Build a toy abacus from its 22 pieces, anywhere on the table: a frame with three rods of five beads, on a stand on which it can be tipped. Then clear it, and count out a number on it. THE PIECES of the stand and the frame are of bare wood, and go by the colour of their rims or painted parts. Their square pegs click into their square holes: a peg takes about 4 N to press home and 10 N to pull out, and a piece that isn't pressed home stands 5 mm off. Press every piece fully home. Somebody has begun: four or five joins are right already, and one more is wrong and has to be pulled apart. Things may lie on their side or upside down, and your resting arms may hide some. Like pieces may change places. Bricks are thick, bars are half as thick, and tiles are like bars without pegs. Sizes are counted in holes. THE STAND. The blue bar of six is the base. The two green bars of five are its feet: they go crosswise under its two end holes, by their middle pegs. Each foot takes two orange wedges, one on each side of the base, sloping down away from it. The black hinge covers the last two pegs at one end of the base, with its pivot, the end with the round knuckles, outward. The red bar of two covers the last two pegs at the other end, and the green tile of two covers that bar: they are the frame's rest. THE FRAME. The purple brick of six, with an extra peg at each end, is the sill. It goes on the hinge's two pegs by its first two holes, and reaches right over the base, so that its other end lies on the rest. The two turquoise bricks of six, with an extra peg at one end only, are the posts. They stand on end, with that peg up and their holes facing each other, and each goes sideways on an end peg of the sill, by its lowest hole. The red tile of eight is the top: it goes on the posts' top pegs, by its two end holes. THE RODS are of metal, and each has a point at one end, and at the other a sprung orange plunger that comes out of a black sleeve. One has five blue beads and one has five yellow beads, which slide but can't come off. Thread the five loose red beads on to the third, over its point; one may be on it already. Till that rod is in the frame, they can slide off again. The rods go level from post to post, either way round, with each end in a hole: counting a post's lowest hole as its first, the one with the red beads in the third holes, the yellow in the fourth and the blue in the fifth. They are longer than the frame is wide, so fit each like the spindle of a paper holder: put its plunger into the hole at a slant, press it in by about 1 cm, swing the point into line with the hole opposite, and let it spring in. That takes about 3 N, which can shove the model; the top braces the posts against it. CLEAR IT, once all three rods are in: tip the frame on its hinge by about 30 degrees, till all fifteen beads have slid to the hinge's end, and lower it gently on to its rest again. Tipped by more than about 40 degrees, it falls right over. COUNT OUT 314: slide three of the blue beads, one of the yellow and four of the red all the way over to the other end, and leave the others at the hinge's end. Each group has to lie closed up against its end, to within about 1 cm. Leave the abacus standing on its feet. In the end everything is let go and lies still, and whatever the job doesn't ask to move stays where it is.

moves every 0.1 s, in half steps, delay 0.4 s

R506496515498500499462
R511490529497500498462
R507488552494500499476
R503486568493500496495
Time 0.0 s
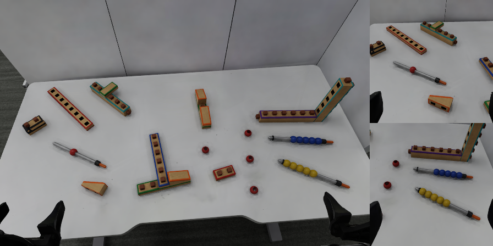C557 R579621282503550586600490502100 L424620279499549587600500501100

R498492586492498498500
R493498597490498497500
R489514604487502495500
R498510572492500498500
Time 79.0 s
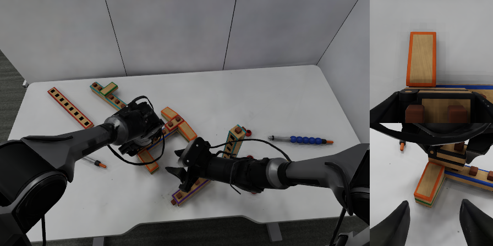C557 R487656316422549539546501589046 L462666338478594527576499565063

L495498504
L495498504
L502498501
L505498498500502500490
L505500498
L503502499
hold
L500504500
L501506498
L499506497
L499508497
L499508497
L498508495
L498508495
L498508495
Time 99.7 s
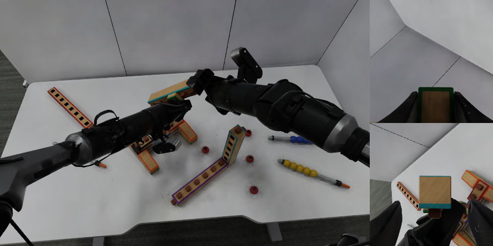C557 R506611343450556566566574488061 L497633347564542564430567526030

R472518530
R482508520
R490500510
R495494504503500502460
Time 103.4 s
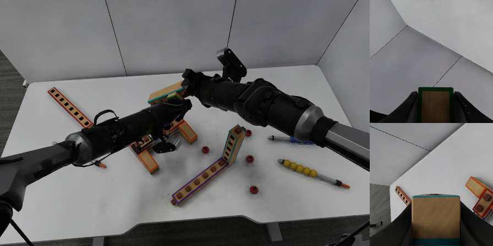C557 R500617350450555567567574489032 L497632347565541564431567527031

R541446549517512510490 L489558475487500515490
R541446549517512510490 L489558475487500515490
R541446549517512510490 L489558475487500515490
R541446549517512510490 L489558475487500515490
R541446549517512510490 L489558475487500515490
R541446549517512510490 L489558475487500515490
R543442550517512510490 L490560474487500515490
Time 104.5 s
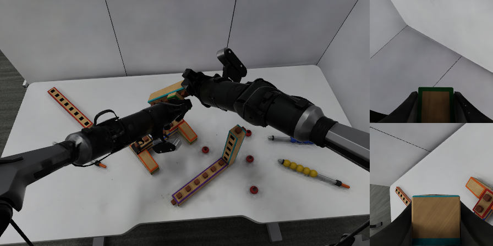C557 R500617350451555568566574489032 L497632347565541564431567527031

R544436552518512513490 L492564470486502517490
R518446526514506512490 L486554480488500514490
R498464503508500509490 L491538488492500509490
R494468499506500510490 L492534489492500509490
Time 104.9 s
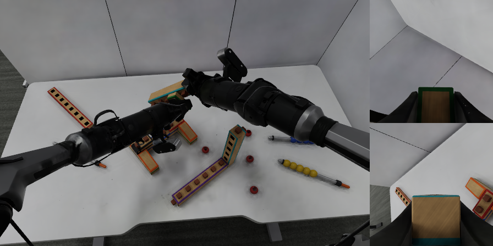C557 R502616353452554569566574488032 L498633346565542564430566527031

R492468498506498510490 L495528493493500508490
R495474497505500507490 L498520495495500504490
R495482497503500506490 L499512497
R497490498 L499506497
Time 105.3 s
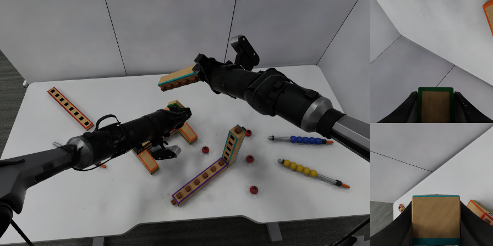C557 R507612359455549574565576489032 L497638344563547562427564525031

hold
hold
hold
hold
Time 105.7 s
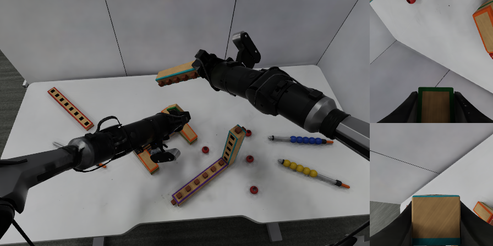C557 R507609359453546575562578491032 L496641343562550560426563524031

R516488504500502500490
R530474508501504498490
R546456500496506503490 L496500511494490494490
R559448494493508505490 L489502524485480489490
R556446465480508523490 L480506539474464481490
R550444441470508541490 L475504552466454474490
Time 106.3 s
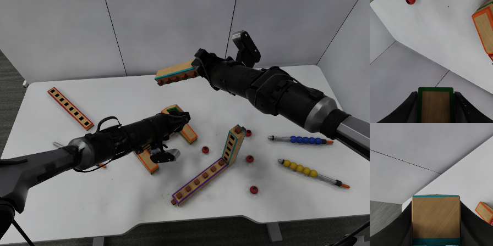C557 R507607359452545576561579492032 L496641343562551560426562524031

R535446414459506560490 L468504560457440462490
R523452398454504570490 L465508565451430456490
R512458390452502574490 L463514562445424451490
R505460386451500575490 L466520557441422446490
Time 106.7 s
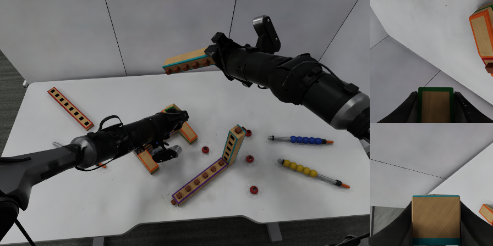C557 R515597356452543576554583487032 L495643345558553562427568509031

R500466394451496571490 L473524544438422442490
R498468402454494566490 L479526537437422441490
R496474417460492555490 L489526528434426438490
R496478426465492549490 L498526520435428436490
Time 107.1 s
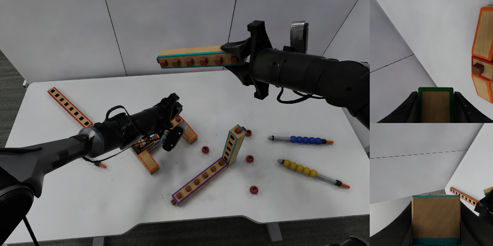C557 R519585340439537570519593467032 L490646354545560566448578465031

R496486442471494539490 L509522512437434437490
R495492451476494530490 L518520508437434437490
R495500472483494518490 L526516503439440441490
R495508484486494508490 L529510502443446443490
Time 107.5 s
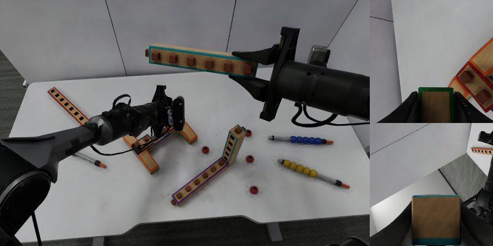C557 R520576325427526562487585449032 L487652359536570561497567425031

R495514493489496503490 L527506501451456452490
R496516495492496502490 L526504503457464458490
R495514497492496502490 L515510506473474471490
R495514497493496501490 L505516512486484480490
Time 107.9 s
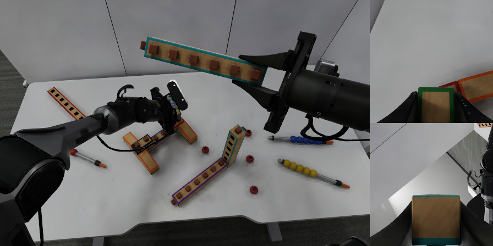C557 R520573319422520560475578442032 L490657359540578549542532415031

R497512498496498500490 L498514512494492490490
R497510501 L493512512500496496490
R497508501 L493508512
L491506511
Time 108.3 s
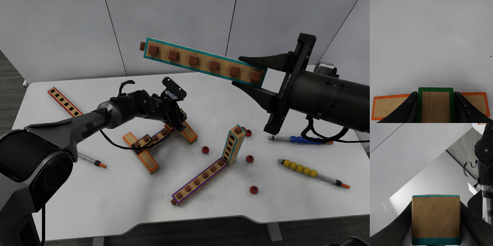C557 R520573318421520559475576441032 L494660358547579540562503421031

L492502509
L493500508
L494498506
L494498506
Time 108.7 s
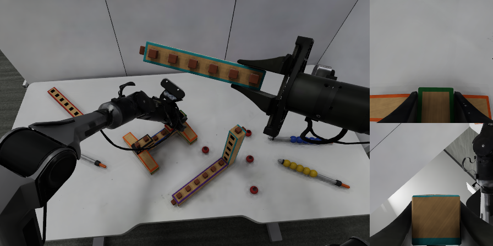C557 R519574318421521558475576439032 L494662359548578539564500423031

L494498506
L496498507
L497498505
L498498503
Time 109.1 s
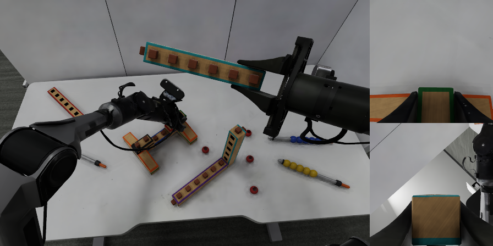C557 R519574318421521558475575439032 L493663359548578540564500423031

hold
hold
hold
hold
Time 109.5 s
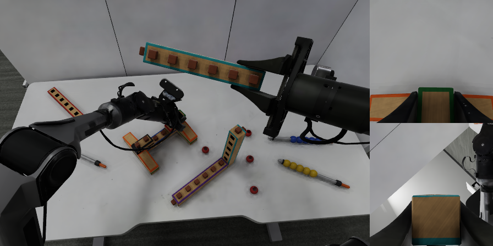C557 R519574318421521558475575439032 L493663360548578540564500423031

hold
L499500502
L496504503
L496508503
L494512503
L495512502
L496512500
L498512499
L499510497
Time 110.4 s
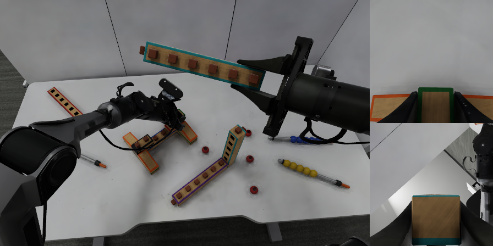C557 R519574318421521558475575439032 L492663360548578541564501423031

L499510497
L497510496
L498512495
L498512495
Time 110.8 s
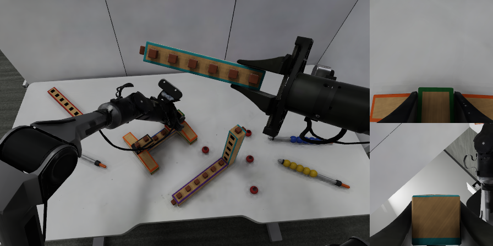C557 R519574318421521558475575439032 L492664361548577541564501423031

L498512495
L498510495
L498510495
L497508496
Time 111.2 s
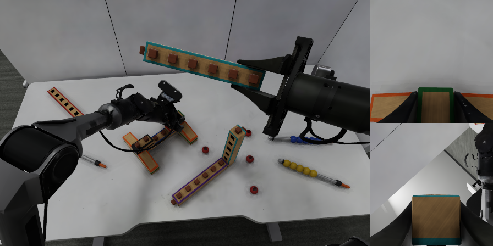C557 R519574318421521558475575439032 L492665361548577541564501423031

L497508496
L497508496
L498508495
L497506496
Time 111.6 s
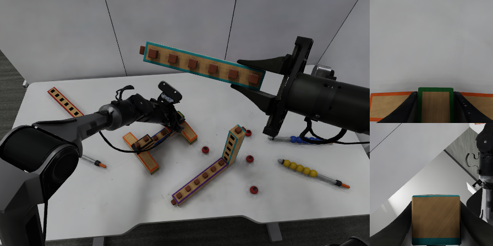C557 R519574318421521558475575439032 L492666360548577541564501423031

L499506497
L500504496
L499504497
hold
hold
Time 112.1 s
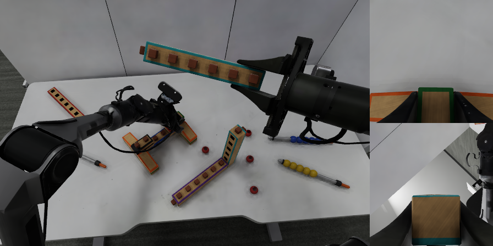C557 R519574318421521558475575439032 L492666360548577541564501424031

hold
L499522490492502502490
L496546479487504507490
L490586457476506510490
L481626436466508515490
L482618439469508515490
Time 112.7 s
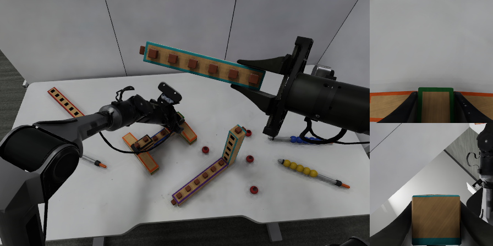C557 R519574318421521558475575439032 L491667360548578541565501424031

L483600445473508512490
L489562466484504507490
L496522491494502503490
L498506499498500499490
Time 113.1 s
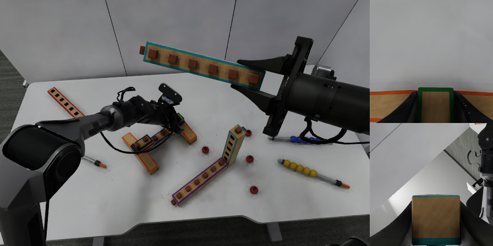C557 R519574318421521558475575439032 L492668360548578540565500424031

L500490504503498499490
L500494504
hold
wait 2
L499500502500500500516
